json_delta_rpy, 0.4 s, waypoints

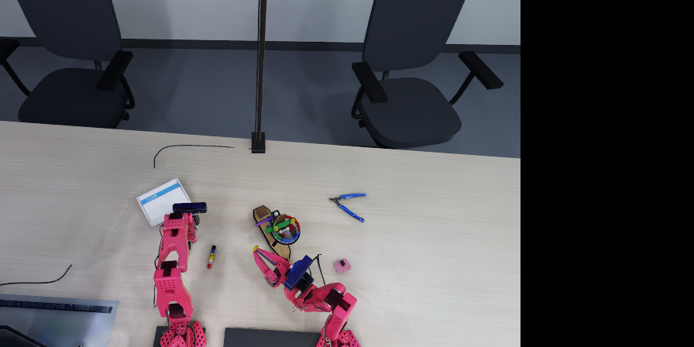R 168 26 118, 63 77 8, 78 -63 0, 5. L 230 216 33, 2 2 -100, -14 99 1, 22. Camera -105 24 878, 57 0 -82, 4 -100 3

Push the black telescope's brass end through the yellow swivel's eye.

{"right": {"position": {"x": -0.1, "y": -0.1, "z": -0.2}, "rotation": {"roll": -0.1, "pitch": 0.1, "yaw": 0.0}, "grip": 0.00}, "left": {"position": {"x": 0.6, "y": 1.5, "z": -17.4}, "rotation": {"roll": -0.3, "pitch": 1.7, "yaw": -0.1}}}
